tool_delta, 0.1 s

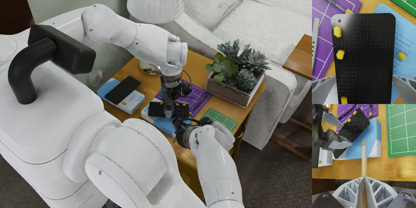R 81 956 654, -23 75 62, 64 59 -49, 7. L 54 1034 839, 0 100 -1, -8 -1 -100, 75. Camera 1089, 0 77 64, 100 0 0

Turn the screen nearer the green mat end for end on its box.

R500500500500500500493 L500496498501500537493
